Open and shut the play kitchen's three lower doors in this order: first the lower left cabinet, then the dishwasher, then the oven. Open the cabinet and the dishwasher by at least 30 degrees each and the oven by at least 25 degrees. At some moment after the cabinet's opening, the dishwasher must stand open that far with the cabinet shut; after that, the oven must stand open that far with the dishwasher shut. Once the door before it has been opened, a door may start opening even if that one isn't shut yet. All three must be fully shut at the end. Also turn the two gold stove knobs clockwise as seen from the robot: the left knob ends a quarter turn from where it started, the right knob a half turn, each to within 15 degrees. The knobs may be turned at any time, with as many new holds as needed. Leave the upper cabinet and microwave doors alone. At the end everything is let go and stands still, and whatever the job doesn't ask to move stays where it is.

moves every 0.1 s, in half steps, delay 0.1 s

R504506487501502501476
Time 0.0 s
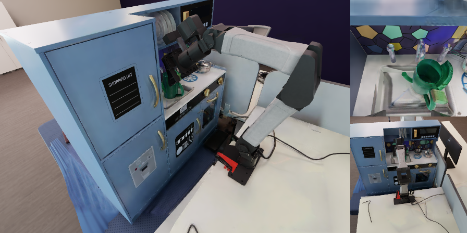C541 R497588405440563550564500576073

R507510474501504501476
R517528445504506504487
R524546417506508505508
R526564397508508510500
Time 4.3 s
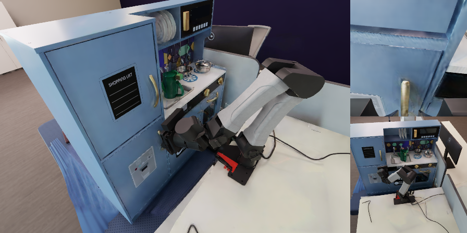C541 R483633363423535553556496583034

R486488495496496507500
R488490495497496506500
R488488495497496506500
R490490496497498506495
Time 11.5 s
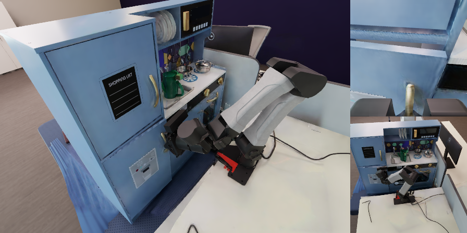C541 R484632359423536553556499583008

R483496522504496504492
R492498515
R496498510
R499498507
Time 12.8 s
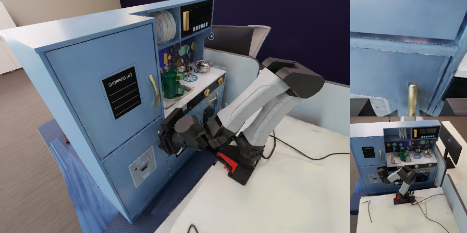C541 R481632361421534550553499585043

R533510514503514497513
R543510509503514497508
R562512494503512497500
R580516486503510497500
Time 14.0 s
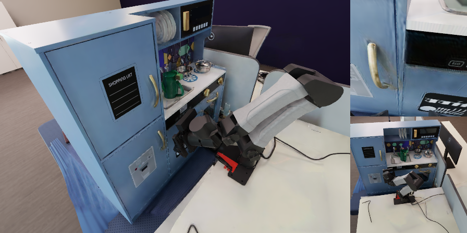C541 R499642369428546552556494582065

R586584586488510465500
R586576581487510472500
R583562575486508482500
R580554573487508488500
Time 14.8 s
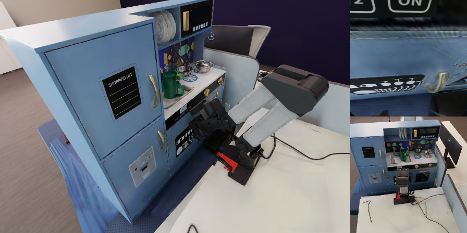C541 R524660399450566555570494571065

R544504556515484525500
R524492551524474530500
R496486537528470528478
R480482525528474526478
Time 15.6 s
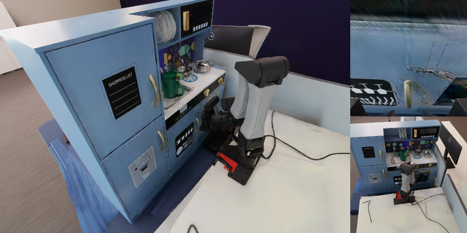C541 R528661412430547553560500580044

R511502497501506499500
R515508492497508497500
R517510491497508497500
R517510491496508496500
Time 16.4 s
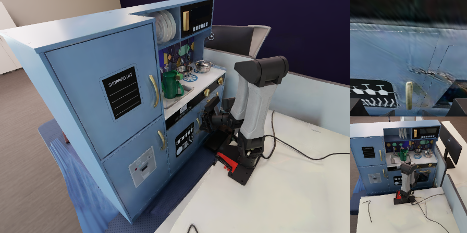C541 R528661412429546554560499580043

R506498505
R503500503
hold
hold
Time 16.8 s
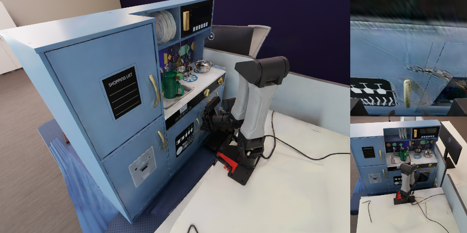C541 R529661412430546555561498579043

hold
hold
R499498504
R499496504
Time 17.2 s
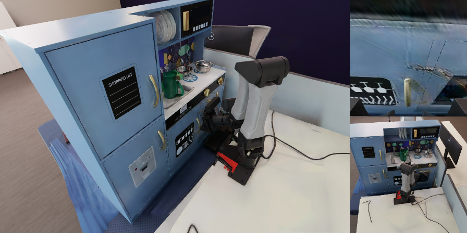C541 R529661412431547555561499579043

R499496504
R497496503
hold
hold
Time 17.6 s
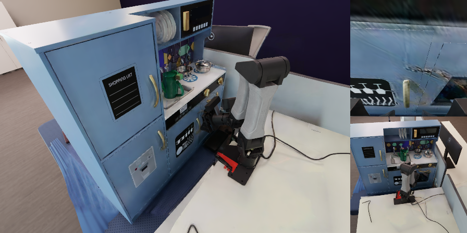C541 R529661412431547555562499579043

hold
R490500505
R482500511
R475500515
R470502516
R476506511
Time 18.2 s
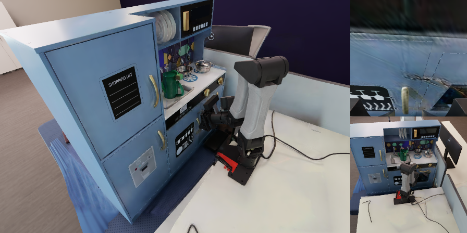C541 R527660414430546555561499579043

R485506508
R493506505499502499493
R496506502500502500493
R494504500500500500491
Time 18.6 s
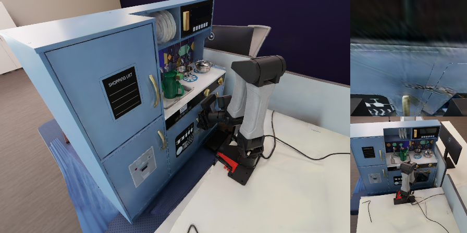C541 R525660416431546555562499579036

R496504499
R494504500500500500491
R496502502
R496502502501500501492
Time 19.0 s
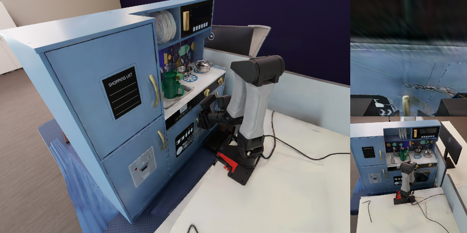C541 R525661415431547555562500578027

R497498503503500500495
R499498501503500500475
R500498500501500499482
R501498501501500499490
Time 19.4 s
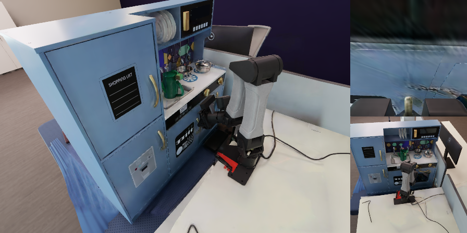C541 R524661415430547554561500579009

R503498503501500499491
R503498503501500499491
R510498495500500500491
R518498489497498500491
R534500471492494500491
R549500452486490501491
R558500436483488501491
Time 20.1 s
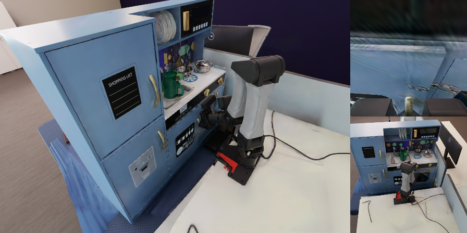C541 R526661413429548552560502580009

R557500428483486501491
R553500427485484502491
R549500425487482502491
R542500427489482501491
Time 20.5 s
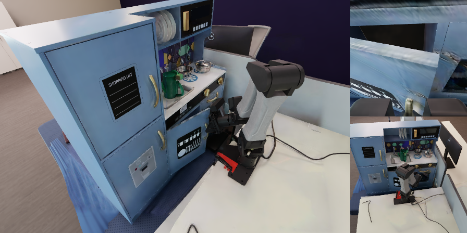C541 R533661402425551542554512583009

R537500426489482498491
R532500435487486494491
R528500439484488491491
R522500452485492492491
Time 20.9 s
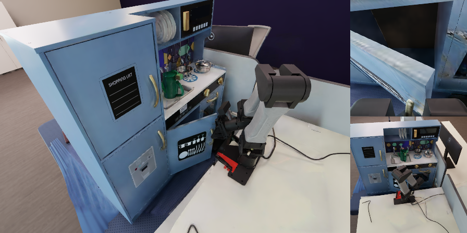C541 R538660392422553532548519586009

R518500462487494494491
R515500478491496495491
R512500487494500495492
R511500494
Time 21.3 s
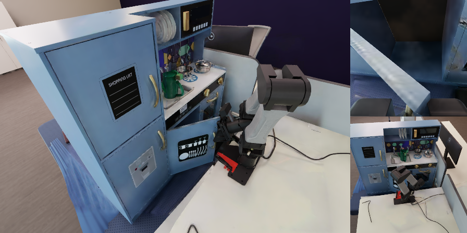C541 R540660386421556526545522587008

R510500498
R508500500
R508500500
R508500500
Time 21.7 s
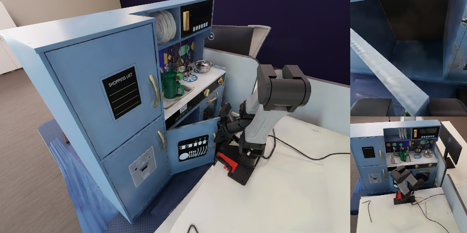C541 R540660386422557525544523587008

R509500502
R507500507
R506500508
R506500511
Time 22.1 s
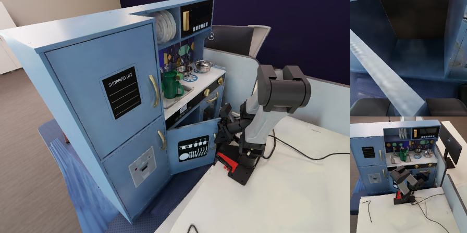C541 R540660384422557525545524586008

R506500511
R505500518507502498492
R504500528511504499492
R498500547517506502492
R493500567524510503492
R484500586528512501491
R479500592530514500491
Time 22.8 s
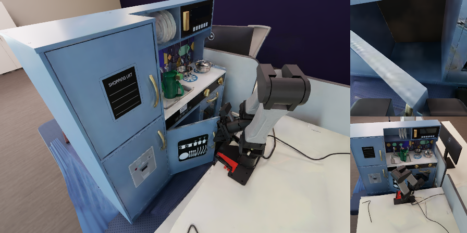C541 R539660388421555528546522586009

R471498595525518499491
R468498592524520497491
R462498587521524498491
R460498580520524496491
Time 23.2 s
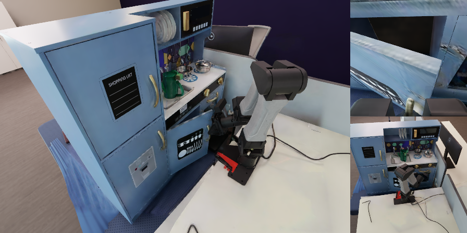C541 R534660401423551537549512586009

R461498567518524498491
R463498558517522499491
R467498548513520501491
R471498538511516499491
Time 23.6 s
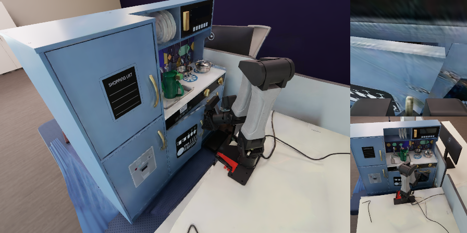C541 R528661411427549547556503583009

R480498528508514500491
R484498521506510500492
R491498513504508501492
R493500507
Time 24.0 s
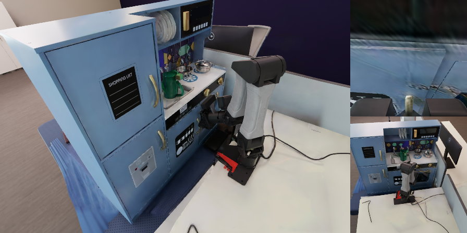C541 R524661414429547552560500580008

R495500506
R496500504
R496500504
R496500504
R496500504
R496500504
R494504492499500501540
R493510478496496502540
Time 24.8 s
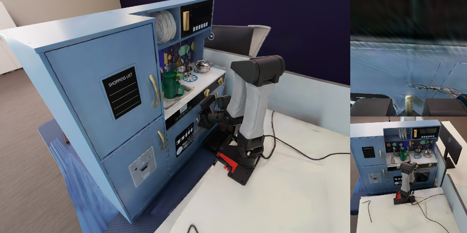C541 R524661415430547553560500580010

R493514469493492502540
R491518457490488502531
R500518449489486501513
R509516443489486501508
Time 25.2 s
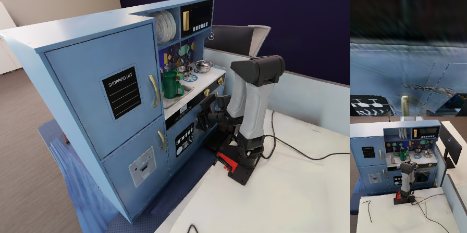C541 R525661416431547555562499578062

R525516434487482502500
R534516423487478505500
R538508443500472506500
R532500462514466505500
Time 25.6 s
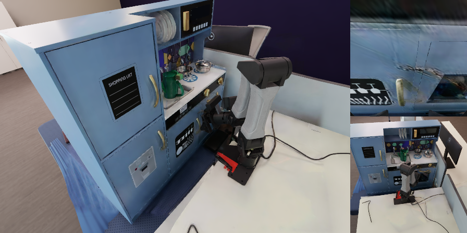C541 R533661413433548556564500577065

R531478498541460499500
R531456525565458494500
R534438549581456485500
R533426562594456477500
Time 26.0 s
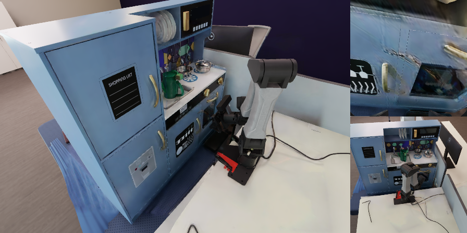C541 R544658417431541560559483579065

R533416565602456468500
R534412563604458462500
R528410558605460455500
R523406556607460451500
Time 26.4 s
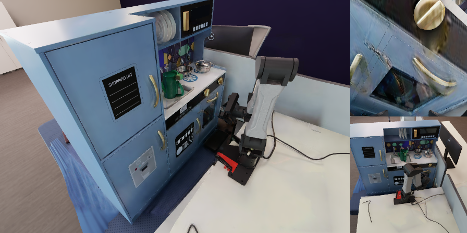C541 R556647430430525567544441568065

R514406553608460447500
R509406549608460444500
R504406544608460441500
R498406538607462438500
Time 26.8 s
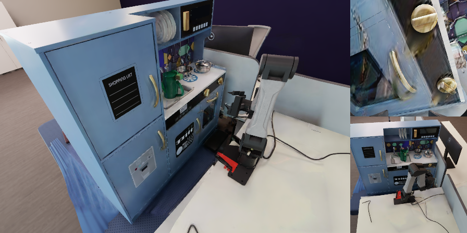C541 R564635442427511568517407533065

R489414530600464440500
R479426524595464443500
R468446514580466451470
R462462509569468457470
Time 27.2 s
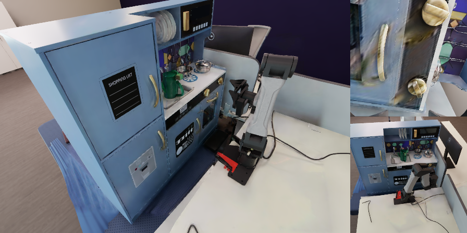C541 R568621452422502563486402487060

R453484501547474472482
R448498498529476483500
R448508488514480491500
R454508485508480494500
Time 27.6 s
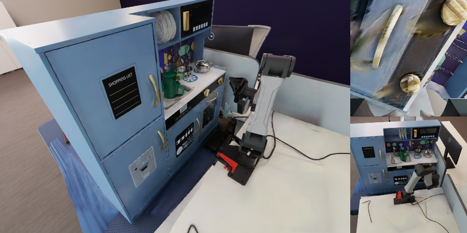C541 R567616455420500559474410465037

R464508483506484497500
R467510483503484497500
R467512483501484499500
R467514483499484499500
